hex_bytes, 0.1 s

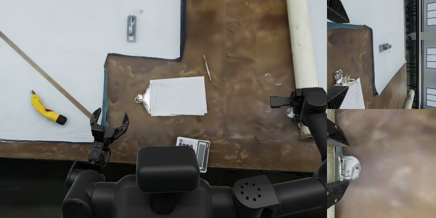R 606 1229 378, 24 97 -1, 5 0 100, 67. L -217 1117 362, 18 29 94, 98 1 -19, 108. Camera 1255, -1 95 31, 100 1 0

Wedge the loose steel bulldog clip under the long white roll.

80780673E8008008005F5800800800800800800000
